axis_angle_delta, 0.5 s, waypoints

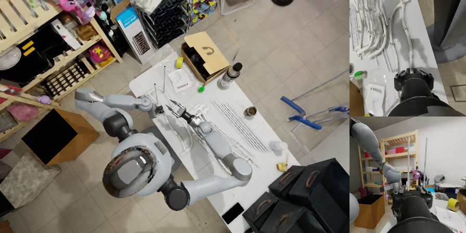R 285 196 257, -24 97 1, 97 24 -3, 41. L 229 209 16, 26 -25 -93, -91 26 -33, 14. Camera 166 -11 1401, 8 10 -99, 77 -64 0

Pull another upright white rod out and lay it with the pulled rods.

right position: -1.6 2.2 0.1; rotation: 0.90 0.34 0.29 2.5; gripper: 4.1
left position: -0.5 0.3 -0.5; rotation: 0.34 0.92 0.20 1.0; gripper: 0.0
